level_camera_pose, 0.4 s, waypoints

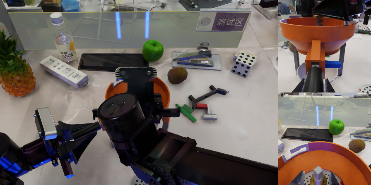R -7 402 342, -2 31 95, 100 1 1, 28. L -115 477 291, 88 -4 48, 48 1 -88, 20. Camera 604, 0 76 65, 100 0 0
R498601335498531595600501501028 L471619323588496548548501412020

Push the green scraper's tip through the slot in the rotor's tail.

R501590328497532595600501503029 L471619323588496547547501412000
